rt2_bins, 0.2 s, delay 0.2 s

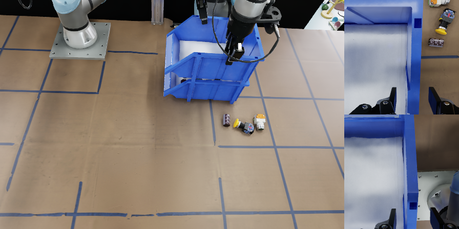R 151 174 278, 0 31 -95, -100 2 0, 47. L 343 240 275, 0 0 -100, 100 -3 0, 47. Camera 872 10 805, -50 7 -87, 1 100 7

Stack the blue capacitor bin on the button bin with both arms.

0 128 128 140 128 128 128 119 128 128 140 128 128 128 119
